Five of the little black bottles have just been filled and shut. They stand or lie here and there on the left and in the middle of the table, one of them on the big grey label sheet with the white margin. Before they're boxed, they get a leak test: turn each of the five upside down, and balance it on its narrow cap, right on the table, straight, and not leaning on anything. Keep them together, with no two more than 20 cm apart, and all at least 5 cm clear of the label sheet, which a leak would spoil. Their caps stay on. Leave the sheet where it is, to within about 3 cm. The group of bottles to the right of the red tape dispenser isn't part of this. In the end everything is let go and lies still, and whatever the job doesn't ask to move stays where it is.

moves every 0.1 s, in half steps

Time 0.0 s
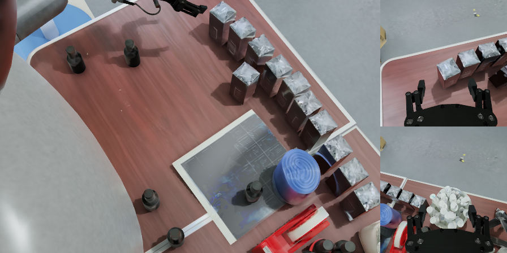C567 R593665270554556562575502434070e488661217 L504698411578557527532501405070e394657340

L480506495
L460512489502502497500
L440516484
L430520481499502497500
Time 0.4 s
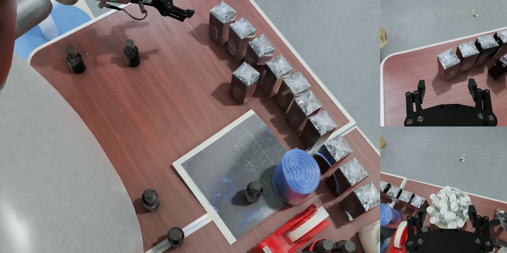C567 R593665270554556562575502434070e488661217 L496700409580555526530501405070e388655335

L432518482500502496500
L429518483
L427514479499502497500
L427512479
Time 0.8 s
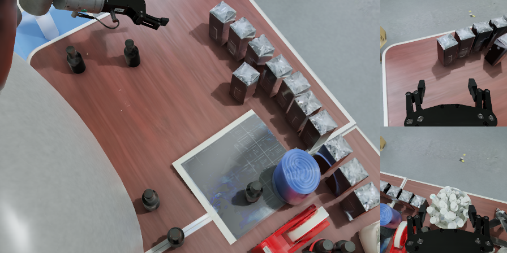C567 R593665270554556562575502434070e488661217 L483702405582552525529501404070e378651329

L450512487
L452510487501500498500
L441506482501502494500
L424516480
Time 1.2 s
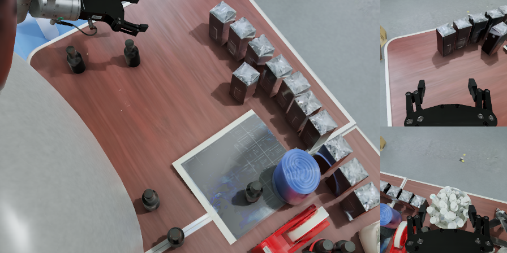C567 R593665270554556562575502434070e488661217 L472703402583550525528501404070e373647324

L447512488
L450510487500500500500
L441506482500502496500
L426514481499500497500
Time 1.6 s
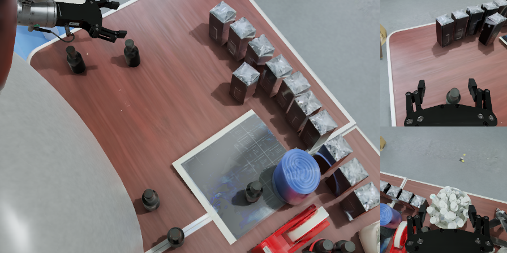C567 R593665270554556562575502434070e488661217 L460704399585548524527501404070e368643319

L449512489
L450512487498500499500
L438510483500502496500
L425516482
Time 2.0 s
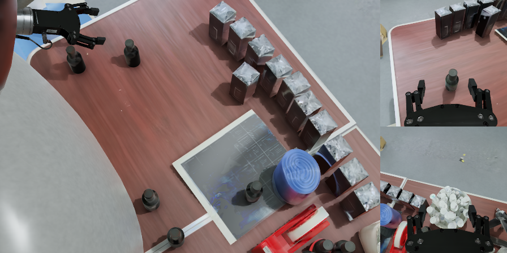C567 R593665270554556562575502434070e488661217 L449706396586546523525501403070e365639316

L451512488500500500500
L451512488499500497500
L439514486500502496500
L428520484
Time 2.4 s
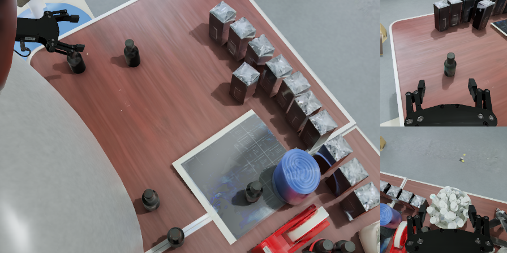C567 R593665270554556562575502434070e488661217 L438708393587544522524501403070e363637314

L431522484499500497500
L432524482501502494500
L453518489
L464518495499500497500
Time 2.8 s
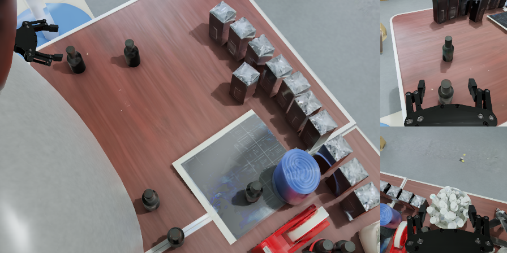C567 R593665270554556562575502434070e488661217 L426712389589541521523500403070e363637314

L460522493501502494500
L462528494
L472528496499500497500
L480526495e499502530
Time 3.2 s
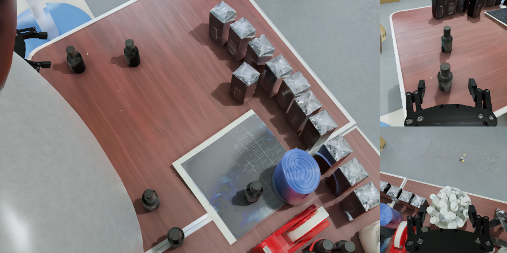C567 R593665270554556562575502434070e488661217 L420717388590538520522500402070e364639316

L483524497e497498530
L485522494
L489520496
L494516499
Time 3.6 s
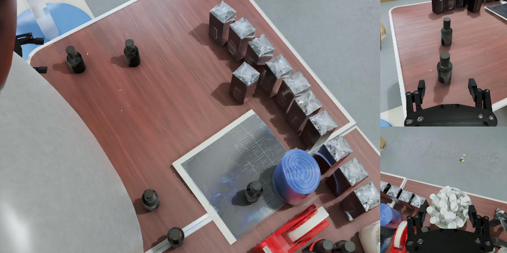C567 R593665270554556562575502434070e488661217 L416722387590538520522500402070e364639321

L496514500e499498522
L500512500e496496523
L499514497
L504510500
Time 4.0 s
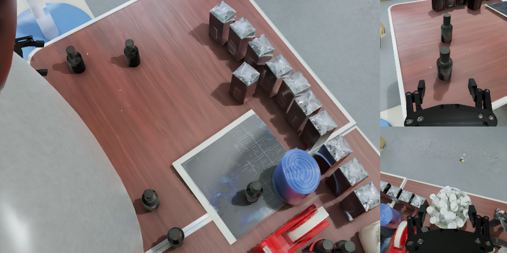C567 R593665270554556562575502434070e488661217 L416724387590538520522500402070e364639324

L510506503
L512506502
L512506502e498498515
L509504501e497496514
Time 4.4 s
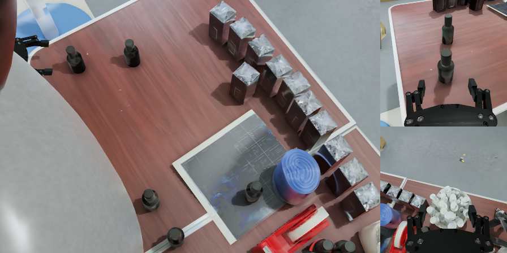C567 R593665270554556562575502434070e488661217 L418725388590538521522500403070e365640325

hold
hold
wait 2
L512510502
L524520507
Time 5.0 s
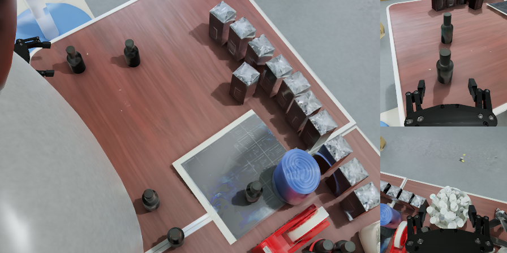C567 R593665270554556562575502434070e488661217 L420727388590538520522500402070e365640326

L539526508
L545526510
L542522508
L533520507
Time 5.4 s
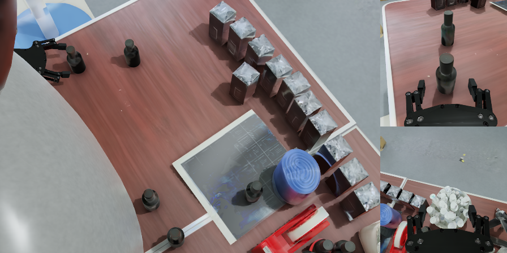C567 R593665270554556562575502434070e488661217 L427731390590538520522500402070e369644328

L525514505500500500486
L520510502500500500486
L513508501498500499491
L511508501
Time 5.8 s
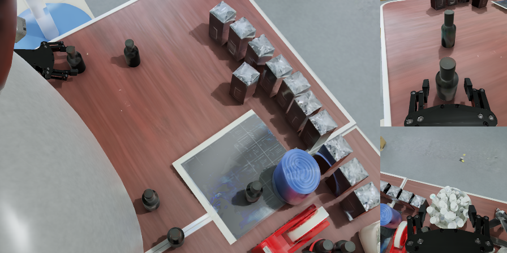C567 R593665270554556562575502434070e488661217 L431733391590538520522500402057e372646329

L507504500500500500460
L503502499500500500460
L501502498500500500460
L499502497500500500468
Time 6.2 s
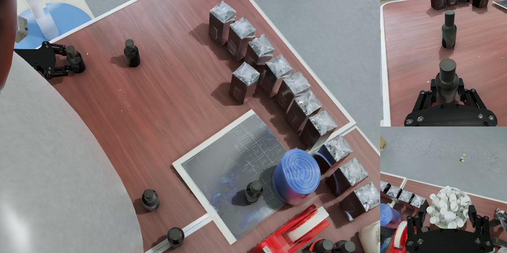C567 R593665270554556562575502434070e488661217 L431733391590538520522501402033e372646330

L499502497498500499468
L501502498498500499468
L501492498498500503490
L499480497499500506490
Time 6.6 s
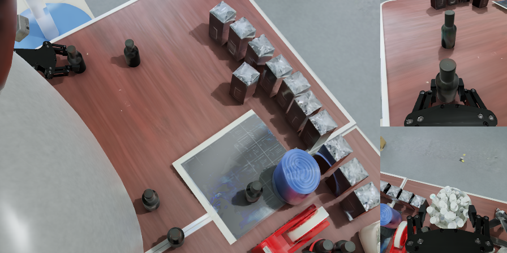C567 R593665270554556562575502434070e488661217 L432733391590539520522500402033e372646329

L497466498496496519490
L496462500494492531490
L497470494496496519490
L496486495
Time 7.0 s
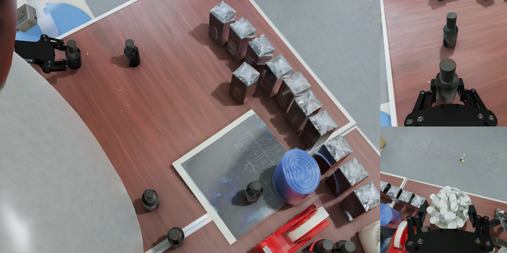C567 R593665270554556562575502434070e488661217 L432727390582552522526500403033e361636323

hold
L500498504
L501498503
L501498503
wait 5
L504488505497496514490
L510478510492492530490
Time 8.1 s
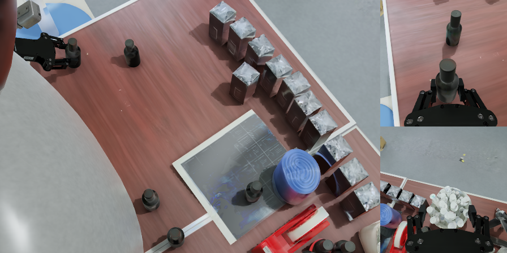C567 R593665270554556562575502434070e488661217 L432727392577559523530499404033e360634323

L518488508490494533490
L520506509490494533490
L520512509490494533490
L521510507488494532490
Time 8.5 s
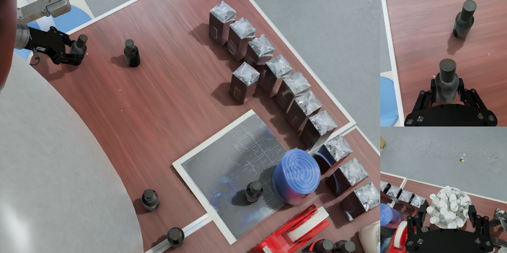C567 R593665270554556562575502434070e488661217 L434728394557579522536499407033e358631326

L518510505489492531490
L518508505489492531490
L516508504487492531490
L518504508488494530490
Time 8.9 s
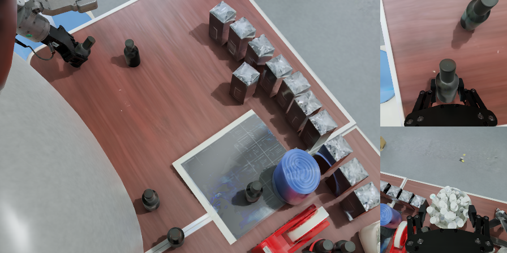C567 R593665270554556562575502434070e488661217 L435731395534593516543499410033e362635334

L517504507488494530490
L517504507485492531490
L516506509485492531490
L515506511486492529490
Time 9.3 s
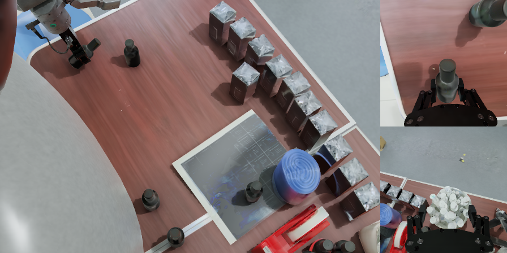C567 R593665270554556562575502434070e488661217 L436734394511599505550499413033e371640346

L514508508484492528490
L501508514486494533490
L489510515482492540490e577426652
L483508518480490544490e600430643
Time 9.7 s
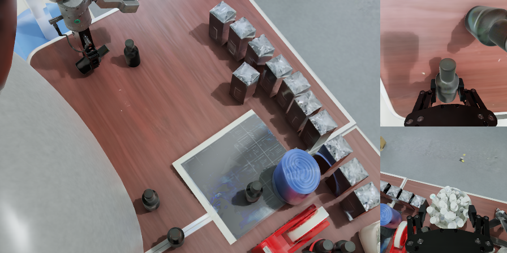C567 R593665270554556562575502434070e488661217 L440736392495599491554495416033e381633367

L478506527480488546490e619432626
L478502534481488545490e634440604
L485500538487490534490e616452576
L491498541494494527490e597464551
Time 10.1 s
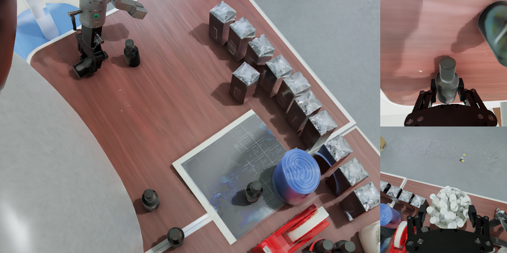C567 R593665270554556562575502434070e488661217 L438738390477594477560495420033e398626382

L490500538502498517490e562478529
L499502525504502505490
L500502504500500500517
L497502501502500501517
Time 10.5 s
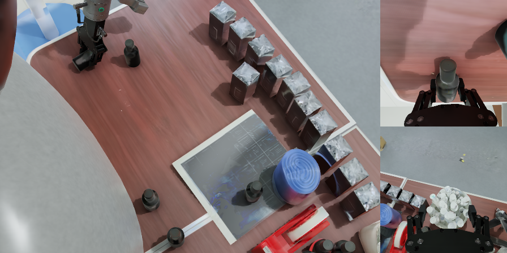C567 R593665270554556562575502434070e488661217 L437739395471593477561500421040e406623386

L496502500501502503514
L495500497e513484510
L497502498507500492500e493470512
L498498508513500485500
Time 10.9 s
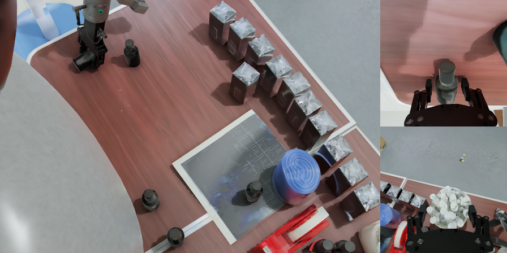C567 R593665270554556562575502434070e488661217 L438739396475595481561500421048e404619387

L489498499516500479500
L490500494519502474500
L484500491519502474500
L485502489519500474500
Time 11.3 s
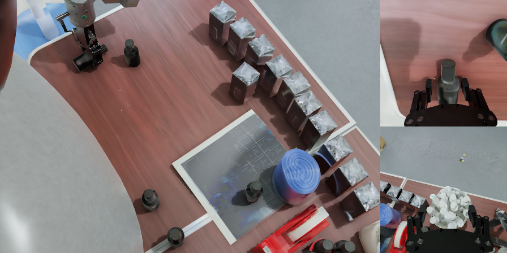C567 R593665270554556562575502434070e488661217 L439738397492600495561500420048e394612387

L483502486519500474500
L480502486518500476500
L480504486517500475500
L481506485517500475500
